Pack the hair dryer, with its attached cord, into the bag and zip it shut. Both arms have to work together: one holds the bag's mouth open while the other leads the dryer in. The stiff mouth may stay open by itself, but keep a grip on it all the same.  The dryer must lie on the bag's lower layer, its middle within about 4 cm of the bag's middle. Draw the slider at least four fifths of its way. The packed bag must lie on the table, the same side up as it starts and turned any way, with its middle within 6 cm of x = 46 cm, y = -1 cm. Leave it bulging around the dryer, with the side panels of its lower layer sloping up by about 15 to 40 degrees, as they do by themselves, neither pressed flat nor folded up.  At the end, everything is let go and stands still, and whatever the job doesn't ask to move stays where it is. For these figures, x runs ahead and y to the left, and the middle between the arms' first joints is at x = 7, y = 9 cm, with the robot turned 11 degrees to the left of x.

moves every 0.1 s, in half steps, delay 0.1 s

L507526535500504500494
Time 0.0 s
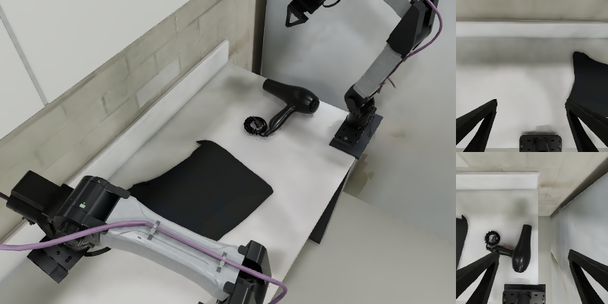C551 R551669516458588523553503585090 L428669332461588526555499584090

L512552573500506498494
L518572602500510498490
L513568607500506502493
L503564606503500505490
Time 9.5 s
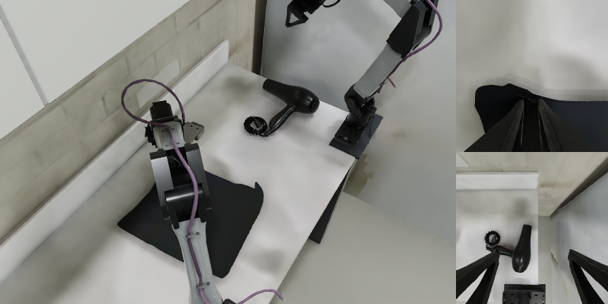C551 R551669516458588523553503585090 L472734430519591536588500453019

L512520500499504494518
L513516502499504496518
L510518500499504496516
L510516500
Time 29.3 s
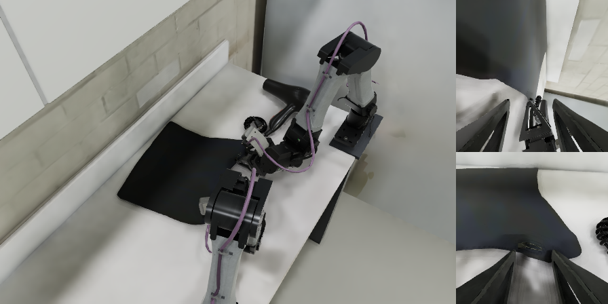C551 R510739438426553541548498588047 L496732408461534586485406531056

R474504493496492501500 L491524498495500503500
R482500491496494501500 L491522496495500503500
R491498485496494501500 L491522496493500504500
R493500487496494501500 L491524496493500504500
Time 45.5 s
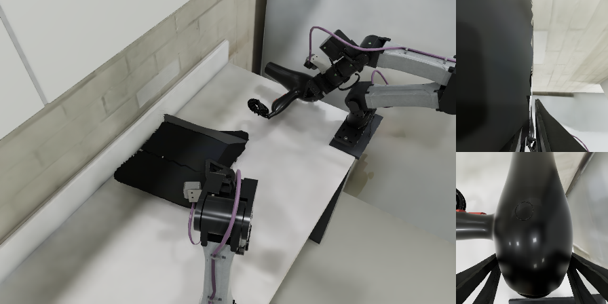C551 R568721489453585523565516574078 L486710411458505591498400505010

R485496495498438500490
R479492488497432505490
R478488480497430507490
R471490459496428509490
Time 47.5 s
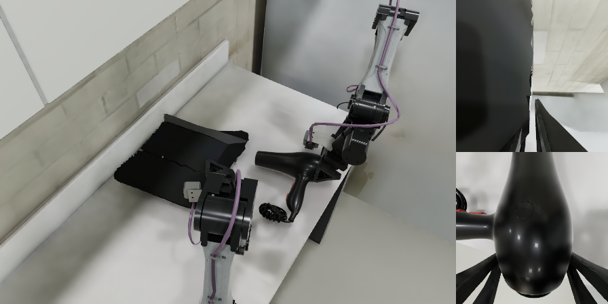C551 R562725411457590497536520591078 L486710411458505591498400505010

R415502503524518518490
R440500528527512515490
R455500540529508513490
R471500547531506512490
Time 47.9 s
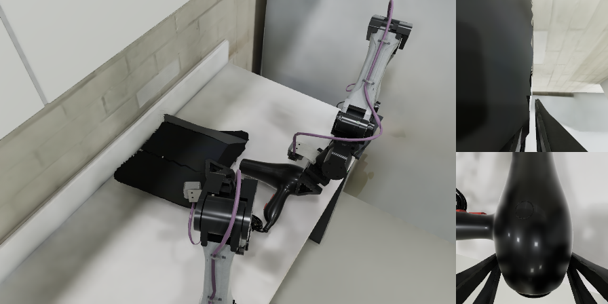C551 R550726402454589497544525586078 L486710411458505591498400505010

R481502551531504510490
R487500556531504510490
R489500555531504510490
R489500555531504510490
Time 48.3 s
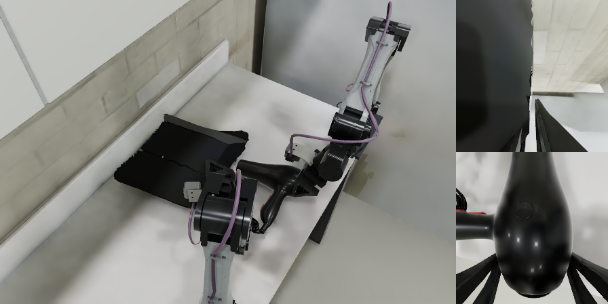C551 R549726401454589498544525586078 L486710411458505591498400505010

R489500555531504510490
R490500553529504511490
R491500549524504509490
R493498538520504508490
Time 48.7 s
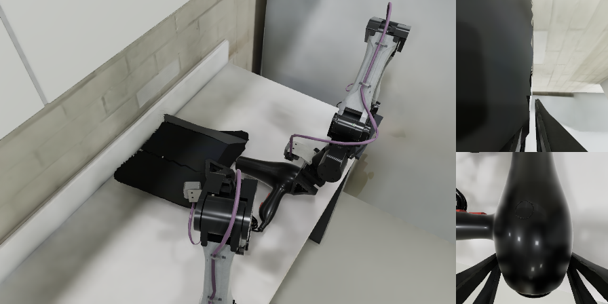C551 R548726404452588503544521587078 L486710411458505591498400505010

R496498529515502505490
R498500521511502504490
R500502512
R501502504
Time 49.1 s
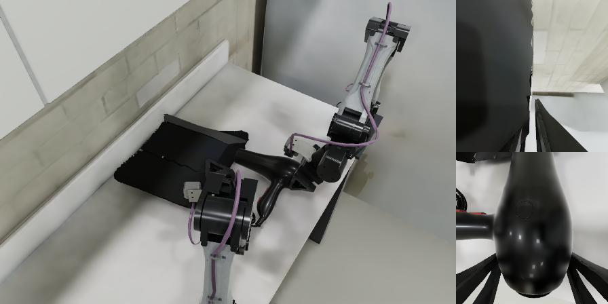C551 R547726408450586509544516588078 L486710411458505591498400505010

hold
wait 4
R478504513498502500490
R454504523496504501490
R435506533496506501490
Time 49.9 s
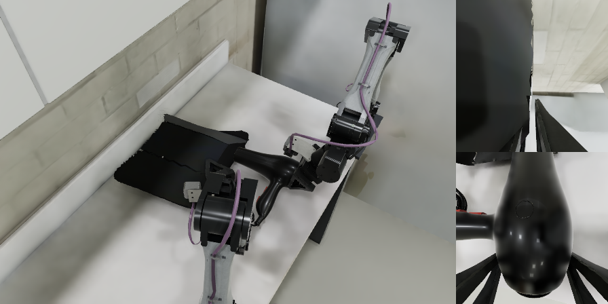C551 R545726409449585511545515588078 L486710411458505591498400505010

R427506533494504501490
R429506524492500502490
R430508518491498504490
R429506514490500502490
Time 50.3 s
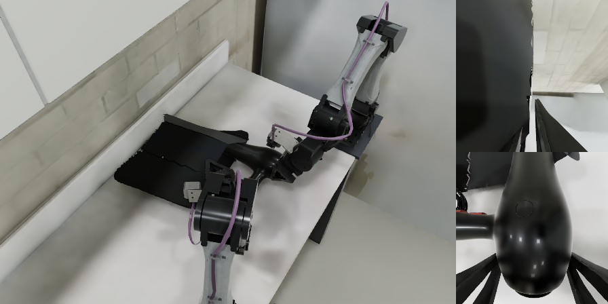C551 R534726417449585514549516586078 L486710411458505591498400505010

R429506514492502500490
R431506512491506498490
R429504512491508496490
R431502514491508496490 L502496498
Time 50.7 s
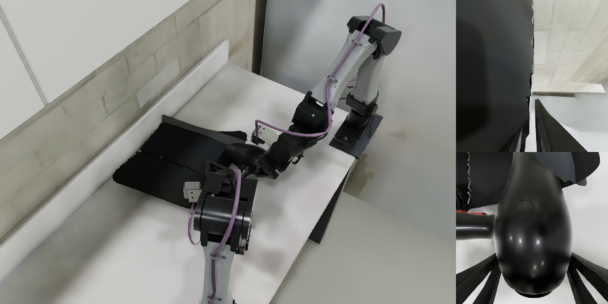C551 R524727420448584514551517584078 L486710411458506591499400506010

R432502518491508496490 L502496500
R435502521493508495490 L502496500
R435504523493506495490 L504496499
R436504525495506495490 L504496499
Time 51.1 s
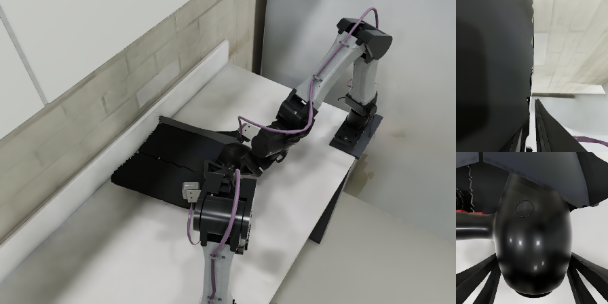C551 R514727421449585513553519582078 L485710411457506590499400506010

R438504529495504495490 L502496500
R443504530497504496490
R447504531
R469504531 L507498507
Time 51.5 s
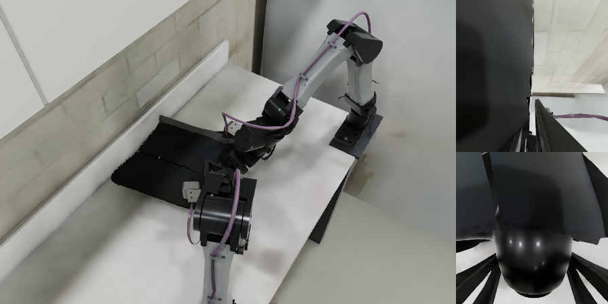C551 R505728424450586513555519581078 L486710411458505590499400505010

R492504530497502496490 L513498514
R514504540497504496490 L522498528500502500500
R526504550495506497490 L531500541
R541502563495508495490 L542498557500506498500
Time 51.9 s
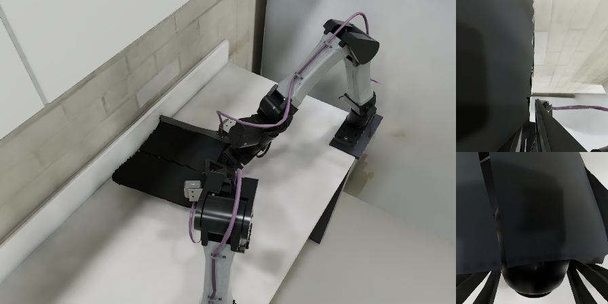C551 R503728426450585514554519582078 L487710412457506590499400506010

R547498572495510495490 L545496564502508498500
R556498575495510495490 L550496568502508498500
R560498576493510495490 L553498571502508500500
R563500579493510495490 L554500575500508500500
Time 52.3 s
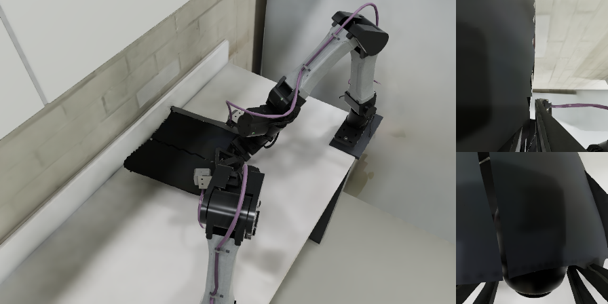C551 R509728436450585516557518580078 L494710422461505592499400505010

R564500577493510495490 L554502577500506500500
R562502575493510497490 L554502575498506500500
R561506571493508497490 L551504573498506500500
R558508566491508498490 L548506568496506501500
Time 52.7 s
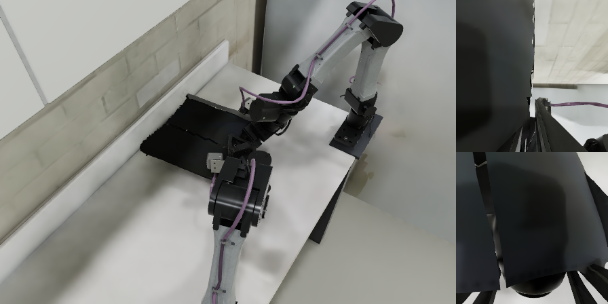C551 R519728449452585519561518577078 L503709434465504593499400504010

R555512562491508498490 L543508565496504501500
R549514553491506498490 L538508556496504501500
R548516548493506495490 L534510550
R540518537493504495490 L526510540496502503500
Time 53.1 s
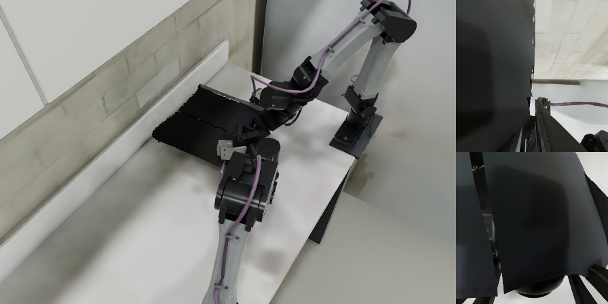C551 R526728459451585520564519575078 L510709444468504595499400504010

R536520529493504493490 L523510534
R528520519493502493490 L514508522
R524518509493502493490 L509508513
R521516504491502494514 L505506507
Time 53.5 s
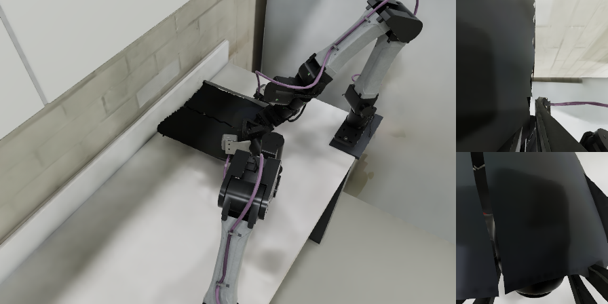C551 R528729463451584521564519574078 L513710449468505595499400505010

R521516502493502493513 L505506505
R521514502493502493512 L505506505
R517514495491498494500 L505504505
R517514495490498492500 L505504505
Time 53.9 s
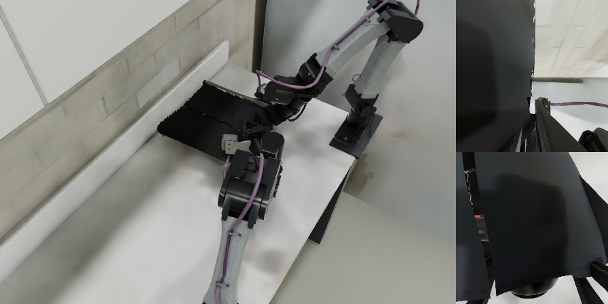C551 R529729464451584522565519573089 L513710449468505595500400505010

R515514495492498491500 L505504505
R526510485506492499500 L503502504
R536508475520486506500
R543504471531482512500
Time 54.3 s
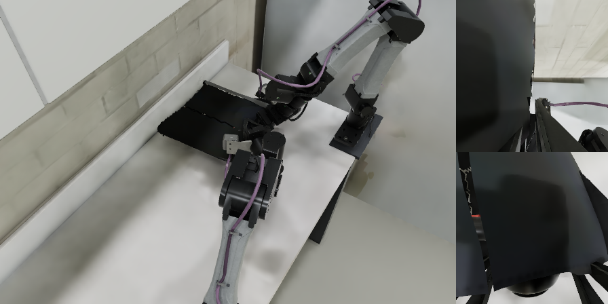C551 R530730463450584520565521573090 L513711449468505594500400506010

R539498472536480517500
R522488479538484525471
R512480479539484531471
R504478481534486530460
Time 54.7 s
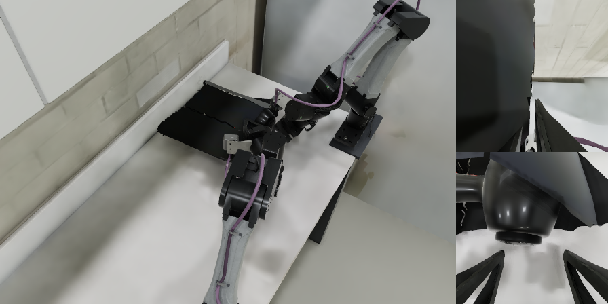C551 R540732459444578529555508583069 L513711449468506595500400506010

R501478484530488529463
R495478487523492524475
R494482489518494521493
R492486491511496514500
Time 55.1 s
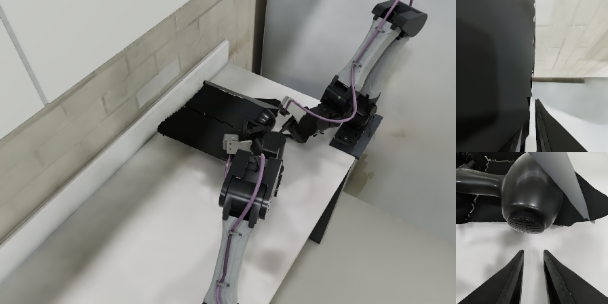C551 R542730457434567535548501588025 L513711449468506594500400506010

R493492493506498511500
R493494493504498507500
R492496489501498506500
R494496489
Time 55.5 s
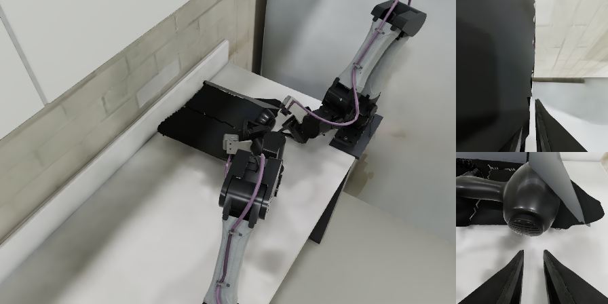C551 R542729457432563537548500588025 L513711449468506594500400506010

R494498489
R495496493
R497498495
R497496496
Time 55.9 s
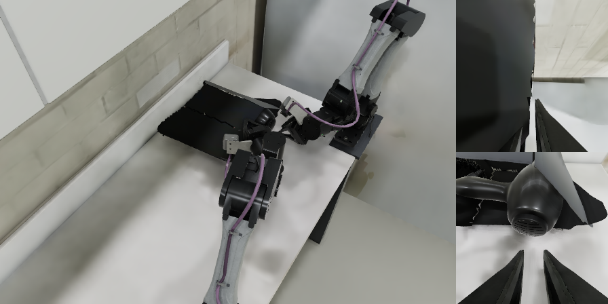C551 R541729456431562537547500588025 L513711449468506595500400506010

R497498496
hold
R498498498
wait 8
R485496505500492500500
R470494512500486500500
R460494516500484500500
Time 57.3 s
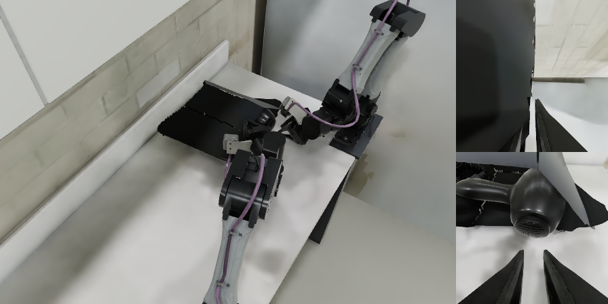C551 R540728456430561536546501589025 L513711449468506595500400506010

R464500513500482498500
R466508505499484496500
R465506507500488498500
R463506509500490498500 L505498497
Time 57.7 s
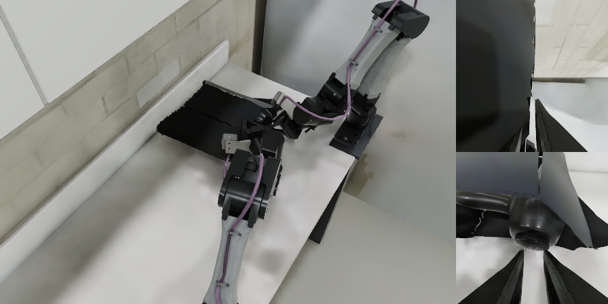C551 R534727460429562534543500590025 L513711450468506595500400506010

R461504510498492500500 L504498497
R459500508496492503500 L504498497
R454496507496494503500 L504496497
R463494499497494505500 L504502497502500500517
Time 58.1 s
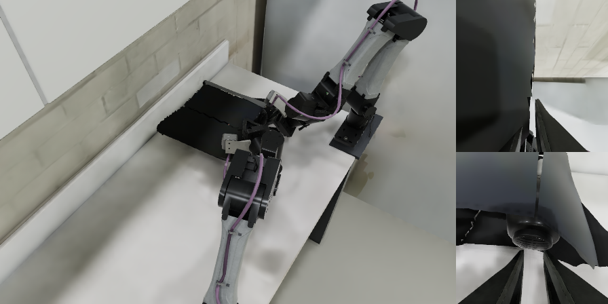C551 R530729463430563534542498591025 L513711450469506595500400507010

R472492491495494505500 L504506497502500500517
R504492487493492505500 L500506498502500500511
R531494490493494505500 L489506498
R552500494495496505500 L489504474498492502500
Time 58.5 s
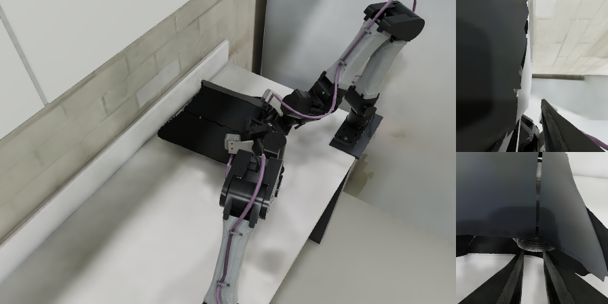C551 R528728464429562533541499591025 L516712450472506596498400505025

R567514501 L494502450499492504500
R564530512502510502515 L496502429499492504500
R557536521505518507515 L490490420499488504500
R550540527508524511521 L453460405505480503500
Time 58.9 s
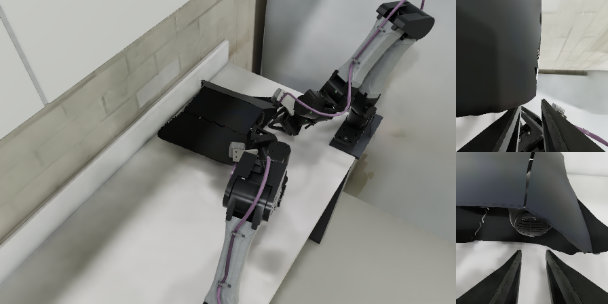C551 R535728463426560532540501592035 L520716443476508597499400508025

R545538530507528515513 L421442389506474501500
R525520524503524516507 L393438372506470501500
R511506516499516516500 L382440368506468501500
R504496511496512513500 L380446369505468503500
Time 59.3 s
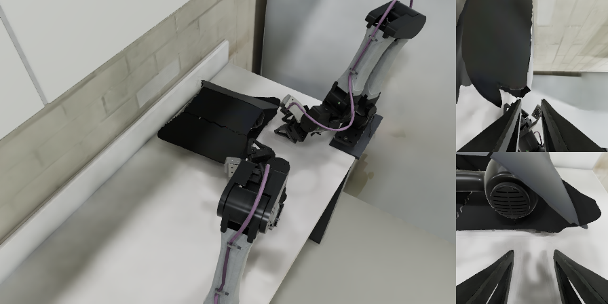C551 R541734466428556541548497588052 L515711426474507596498400507025

R506500509498506509500 L380452367503468504500
R510504508 L378458367501468504500
R509506506 L375460366501468504500
R509504504 L384468376499470504500
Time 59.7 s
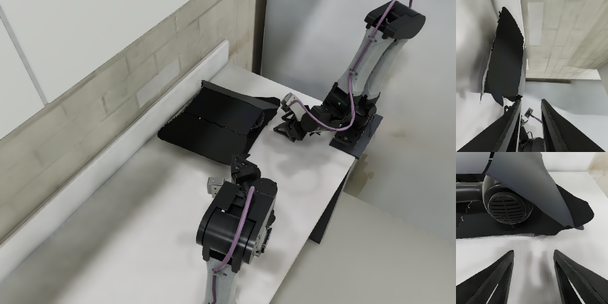C551 R541733467427553543551501586052 L502702406468505594497400504025

R504502501 L396478386495472505500
L415496413491474506500
L429514430485476509500
L446532456482480510500
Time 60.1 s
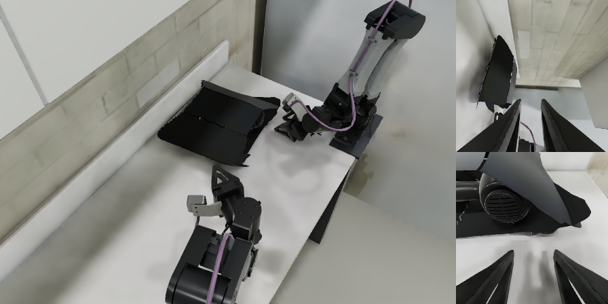C551 R542734467427553543552501586052 L491693391462499592494400497025

L455538468480482510500
L461536477482482510500
L463532479484482509500
L463528479485482509500
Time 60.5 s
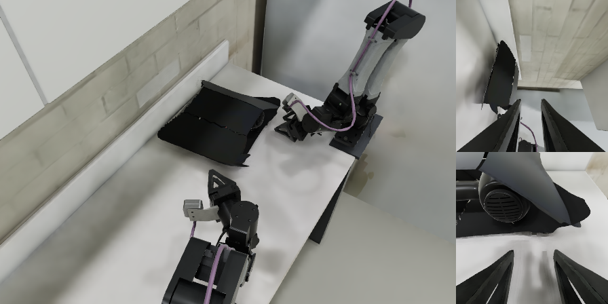C551 R542734467427553543552501586052 L490694389461501592495400499025

L463526479487482509500
L470522482489486508500
L479512488493490505500
L491504494496494503500
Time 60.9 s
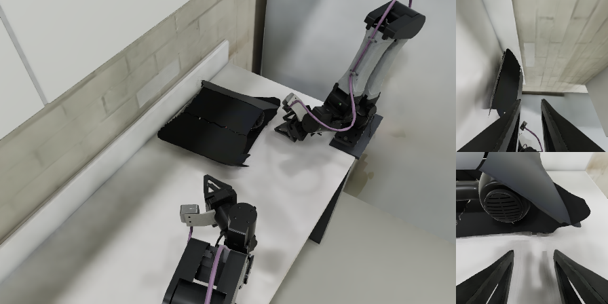C551 R542734467427553543552501586052 L486697387456504590497400504025

L495500497
hold
hold
hold
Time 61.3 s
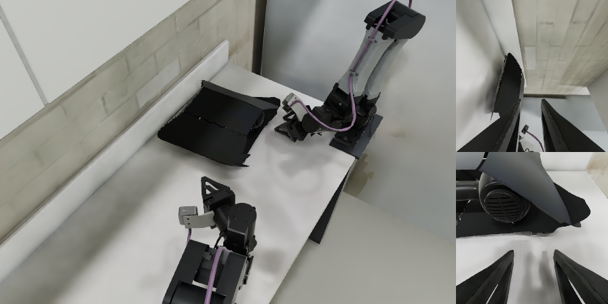C551 R542734467427553543552501586052 L485697386453505588498400505025

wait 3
R490510510
R482518520502498498500
R472526524500496498500
R463526520498492500500
R454516505495488505500
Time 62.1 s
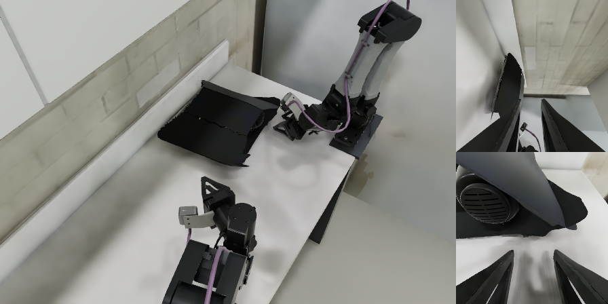C551 R541737472430554547553497584052 L485697386453505588498400505025

R451506498493488507500
R448498494492488510500
R448496496491490508500
R458496494493492507500
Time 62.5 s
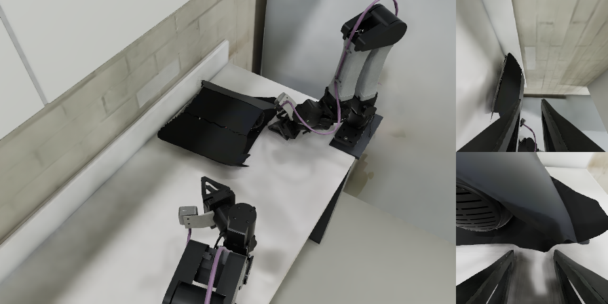C551 R537740475429554545552496585052 L485697386453505588498400505025

R465494489493492507500
R473494485493492507500
R477494488495494505500
R482496489495496503460
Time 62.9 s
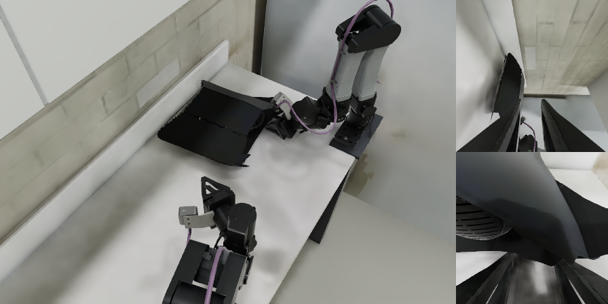C551 R535740475428553544550498586052 L485697386453505588498400505025

R484498491495496503460
R486498493495498503467
R491500496496500503481
R493500497496500501482
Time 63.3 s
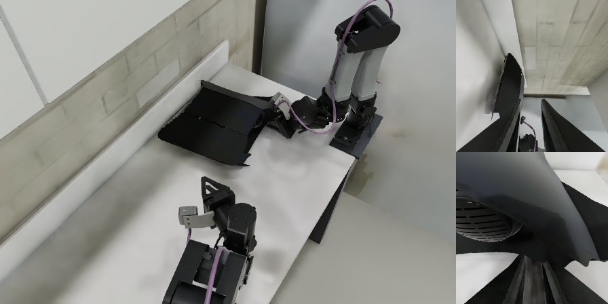C551 R533739474427553542549499587019 L485697386453505588498400505025

R493498497498500500482
R496498499
hold
hold
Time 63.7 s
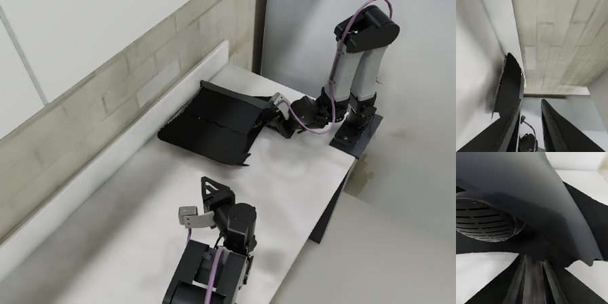C551 R533739474426553542549499587019 L485697386453505588498400505025

hold
hold
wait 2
R493500487
R486500472
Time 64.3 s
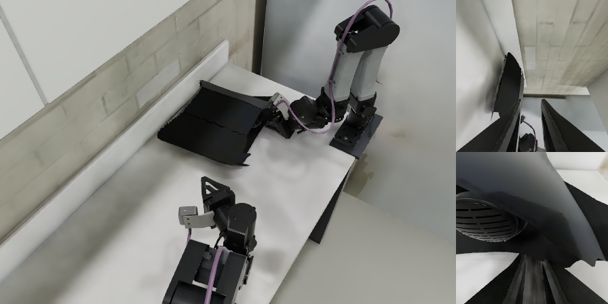C551 R532739474427554541549499587019 L485697386453505588498400504025

R477500454
R472500440
R469500435
R469500435
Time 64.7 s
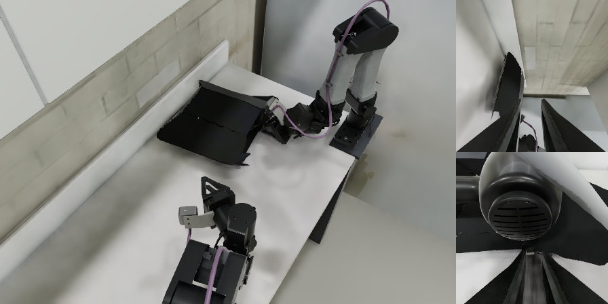C551 R528739466427554540548500588019 L485697386453505588498400505025

R469500437
R471500438
R471502438
R471502438
